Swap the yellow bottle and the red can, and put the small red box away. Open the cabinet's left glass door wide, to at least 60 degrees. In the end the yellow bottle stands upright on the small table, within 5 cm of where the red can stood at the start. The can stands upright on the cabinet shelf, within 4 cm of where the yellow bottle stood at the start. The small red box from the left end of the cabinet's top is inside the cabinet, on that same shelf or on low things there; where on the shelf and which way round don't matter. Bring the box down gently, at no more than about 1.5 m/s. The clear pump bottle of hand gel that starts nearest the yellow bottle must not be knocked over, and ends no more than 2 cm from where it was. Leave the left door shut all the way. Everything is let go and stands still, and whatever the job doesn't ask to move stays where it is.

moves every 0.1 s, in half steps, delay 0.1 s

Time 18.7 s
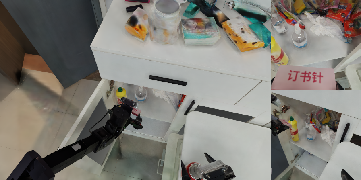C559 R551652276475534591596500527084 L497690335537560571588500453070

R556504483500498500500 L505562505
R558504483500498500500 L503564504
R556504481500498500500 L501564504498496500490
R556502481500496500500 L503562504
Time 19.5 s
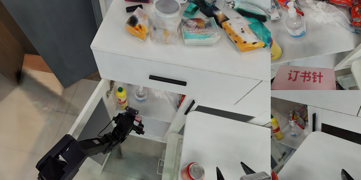C559 R579653270483534593599501517084 L500715336535562570589500455070

R511494494504494499500 L501518504
R508494497502494502500 L501516504
R512494496502494502500 L499518504
R514494496 L498520500
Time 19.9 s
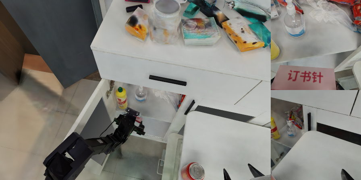C559 R584653269484533593599501517084 L501719337535561571589500455070

R508494497502494502500 L498518500
R504494497504496501500 L498514502
R504494497 L498514502
R506494497 L498514500
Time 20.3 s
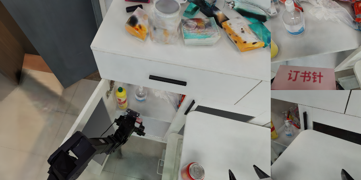C559 R587653268485533593599501515084 L501722337535561571589500455070

R506494497502494500500 L496514501
R500494498502494500500 L496508501
R492494499502494502500 L496504501
R490494502504494501500
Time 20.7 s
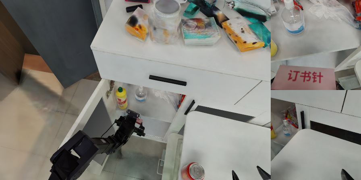C559 R590653268486533593599501515084 L501724337535561571589500455070

R490494502502494502500 L496502501
R490494502502494502500 L496502501
R490496502503494504500 L496502499
R492496501 L496502499
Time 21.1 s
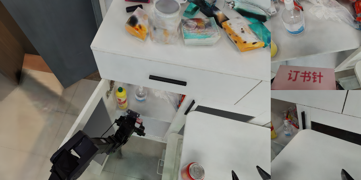C559 R589653268484533593599501516084 L501724337535561571590500455070

R496496501 L498502498
hold
hold
hold
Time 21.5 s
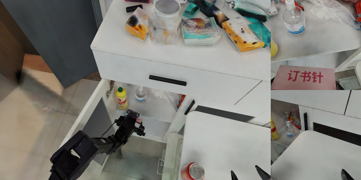C559 R588653268483532593598502518084 L501724337535561571590501456070

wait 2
L499522518498496500490
L500544536498494500490
L497558545498492502490
L495558547498492502490
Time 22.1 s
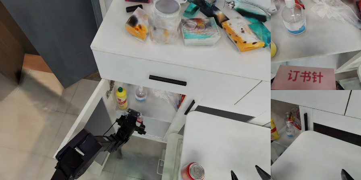C559 R588653268482532593598502518084 L502730341533562572591500458070

L498554549498492500490
L498554549498492500490
L497554547498492500490
L497556545498494500490
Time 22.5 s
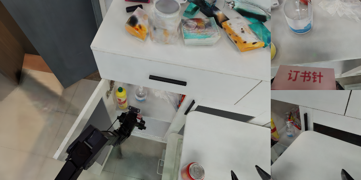C559 R588653268483532593598502518084 L501741351529562573593501463070

L497554547498494500490
L497556547498494500490
L501554546
L505554544498496500490
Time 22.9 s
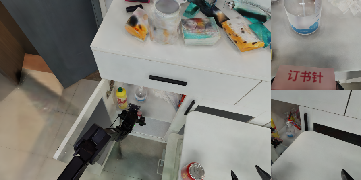C559 R588653268483532593598502518084 L501752360526562574594500466070

L508550541
L510548537
L506536525
L502524514
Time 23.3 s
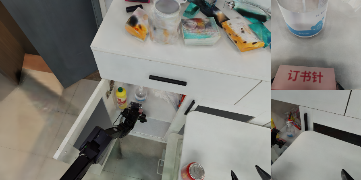C559 R588653268483532593598502518084 L503761367525563574595500468070

L501510508498502500515
L503500506500502500515
L503498506500500500511
hold
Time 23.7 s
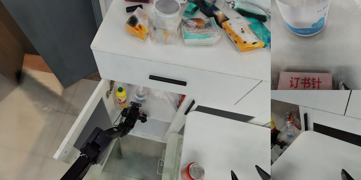C559 R588653268483532593598502518084 L503763368525563574595500468083

hold
hold
hold
L496478485
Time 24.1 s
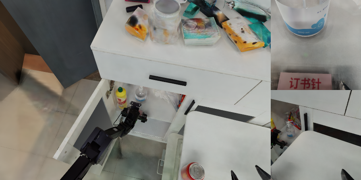C559 R588653268483532593598502518084 L503763368525563573595500468083

L489454467
L496442476
L501424484511498494500
L494426473510494496500
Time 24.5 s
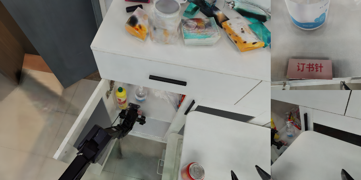C559 R588653268483532593598502518084 L500758363524565572595501468083

L495448483508494497500
L495448497514486496500
L489446496518476497500
L483440497524468496500
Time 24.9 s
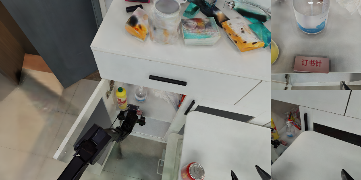C559 R588653268483532593598502518084 L498750359519561577596502474083

L488434500528466496500
L484436501526466496500
L480438499526464496500
L480438499526464496496
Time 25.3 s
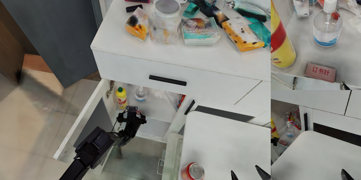C559 R588653268483532593598502518084 L496740357503549587600505494083

L482440499526464496500
L480444503524466498495
L479446509524464498500
L480452515522466501500
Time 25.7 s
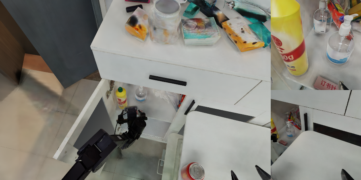C559 R588653268483532593598502518084 L493731358484536592599504515079

L478468516516470501500
L479486509509476505500
L486494502505484503500
L488494502505486503500
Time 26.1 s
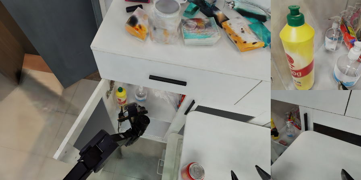C559 R588653268483532593598502518084 L490725361469526591595502531078

L489494506505486503500
L487492506505486503500
L487492506505486503500
L487492506507484503500
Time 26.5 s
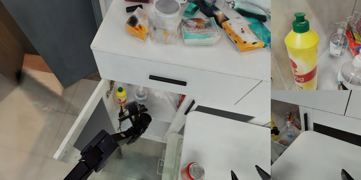C559 R588653268483532593598502518084 L489723363462523590592502538078

L488494504505488503500
L490498500503492504500
L494500499
L496500499
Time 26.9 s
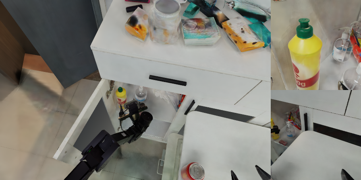C559 R588653268483532593598502518084 L488722363458520588590501543078

L496500499
L496500499
L496502499
hold
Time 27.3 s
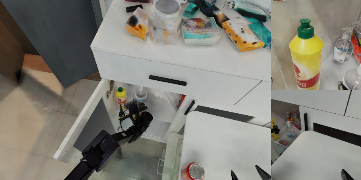C559 R588653268483532593598502518084 L488722363457520588590501544078

hold
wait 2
L487506522
L474512542
L464516556500502500495
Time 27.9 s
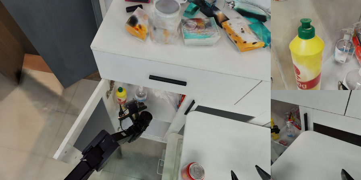C559 R588653268483532593598502518084 L486723365456520587589502545078

L469514560500502498495
L478512556
L482512553
L488512540
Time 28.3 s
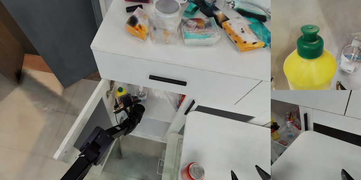C559 R588653268483532593598502518084 L479726377455519587589500546074

L494510527
L502502514498504500472
L505500507498504500472
L504500501498502502483
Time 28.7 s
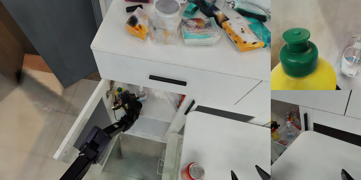C559 R588653268483532593598502518084 L477727381455520587589501545062

L506500501500502502484
L504500501500502500485
L502500500500502500485
L511482492
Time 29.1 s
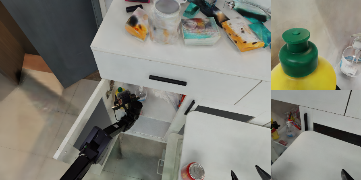C559 R588653268483532593598502518084 L477727381456520587589502545061

L520464485
L521448466500504500490
L525432452504506497490
L521426464509504494490
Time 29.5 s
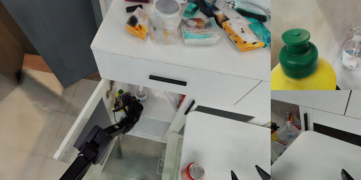C559 R588653268483532593598502518084 L479727375458524587591508542061

L519416469517504489490
L514408461518506487490
L511410452519508489490
L512414449517512489490
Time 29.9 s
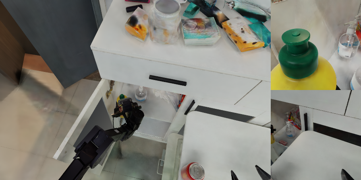C559 R588653268483532593598502518084 L481722365464526590593509535061

L518418447516514487490
L518418449516516487490
L525414452516518487490
L529412453516520487490
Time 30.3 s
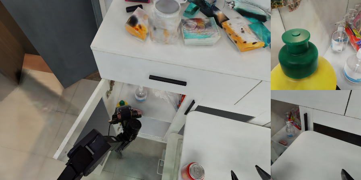C559 R588653268483532593598502518084 L482715352475526593597509524061

L540406459516524487490
L549402466516526485490
L547408474514524486490
L547408474514524486490
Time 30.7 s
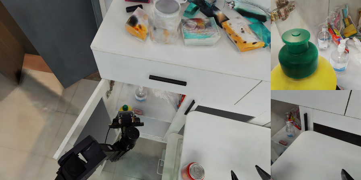C559 R588653268483532593598502518084 L488706342492526596600508507061

L546408472514526488490
L545410475514524486490
L551406474514526484490
L548406472512526486490
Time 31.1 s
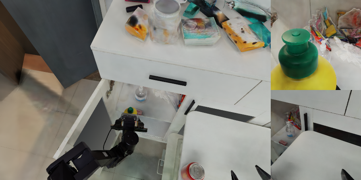C559 R588653268483532593598502518084 L495698335509527596599506489061

L546410472512524486490
L532430485512516488490
L527436490510512488490
L525436490510512488490
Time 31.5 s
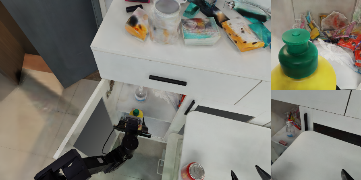C559 R588653268483532593598502518084 L502691330523527594597505475061

L523430492512510486490
L527432494512510484490
L523438494512508486490
L520440497512508486490
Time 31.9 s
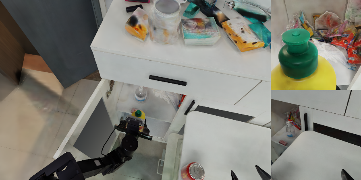C559 R588653268483532593598502518084 L505688327529528592595505469061

L518440497512506486490
L518438499512506486490
L518438497512506486490
L516440499512506484490
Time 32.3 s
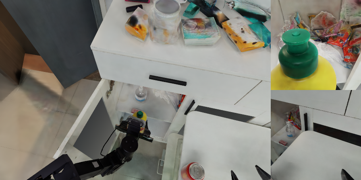C559 R588653268483532593598502518084 L506686325533528590593505465061

L515444504512502484490
L513448506512500486490
L511448506512500486490
L509446509512500484490
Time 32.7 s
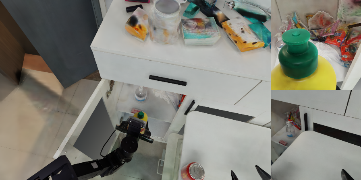C559 R588653268483532593598502518084 L507686324534528589593505463061

L509444509512500484490
L509452507512500486490
L507466505508500489490
L503482504503500495490
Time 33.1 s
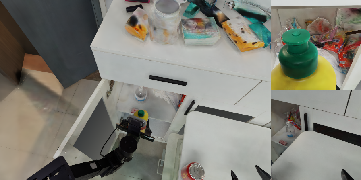C559 R588653268483532593598502518084 L508681325536523591593502463061

L502494502
hold
hold
hold
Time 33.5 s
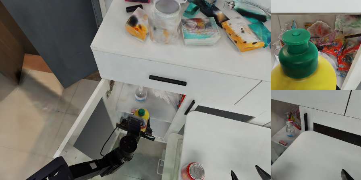C559 R588653268483532593598502518084 L508679325536521591593501463061

hold
hold
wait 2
L513472492500506498490
L524446484500512498490
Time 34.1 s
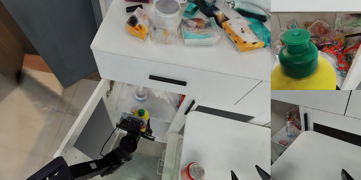C559 R588653268483532593598502518084 L508679325536522591593502463061

L535428480502516498490
L526454486502512500490
L524464484500510502490
L525462482497512505490
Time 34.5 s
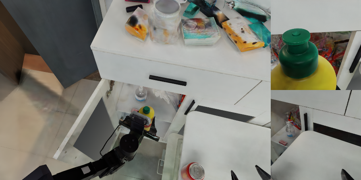C559 R588653268483532593598502518084 L513667323543520588590500456061

L531440481498516502490
L526452486502512498490
L528458483500512500490
L533460481499514504490
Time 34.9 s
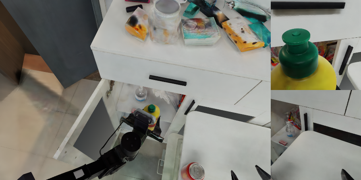C559 R588653268483532593598502518084 L518658320549520584586500450061

L539448478500518502490
L553442474502520498490
L558450473500522500490
L543474479498516502490
